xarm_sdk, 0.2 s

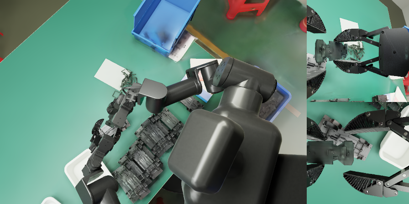R 407 -48 181, 36 34 -87, 93 -9 35, 45. L 403 12 204, 15 -75 -64, -94 9 -33, 72. Camera 172 34 1224, 8 -19 -98, -93 -37 0
right.set_servo_cartesian([406.7, -48.3, 180.7, 158.2, -20.3, 92.4])
right.set_gripper_position(362)
left.set_servo_cartesian([403.1, 12.5, 203.8, -152.6, -44.1, -115.1])
left.set_gripper_position(583)

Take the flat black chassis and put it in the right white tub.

right.set_servo_cartesian([406.5, -48.1, 180.6, 158.2, -20.3, 92.5])
right.set_gripper_position(224)
left.set_servo_cartesian([404.9, 8.3, 201.5, -152.6, -44.1, -114.7])
left.set_gripper_position(258)
